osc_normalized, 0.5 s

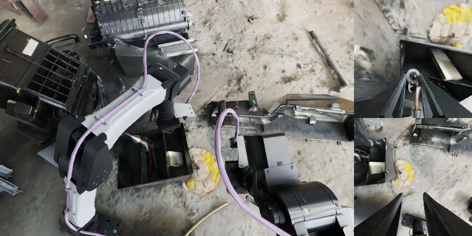R 257 -130 235, 32 12 -94, 34 -94 0, 37. L 358 94 111, -16 -9 -98, -81 -55 18, 26. Camera 144 2 743, 38 10 -92, 28 -96 1

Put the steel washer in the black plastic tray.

[0.000, 0.000, 0.000, 0.000, 0.000, 0.000, 0.15, -0.064, -0.109, -0.016, 0.023, 0.051, -0.198, 1.00]
